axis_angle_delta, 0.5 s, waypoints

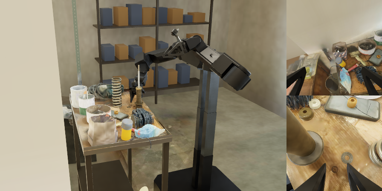R 407 -96 38, 45 51 -73, 77 -64 2, 37. L 349 303 436, 93 0 -37, -12 -95 -30, 99. Camera 975 1695 767, -31 -89 -34, -94 33 0

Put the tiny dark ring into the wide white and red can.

right position: -0.4 0.1 -1.0; rotation: -0.40 0.89 0.24 0.7; gripper: 3.9
left position: 0.0 0.0 0.0; rotation: 0.05 -0.28 -0.96 0.1
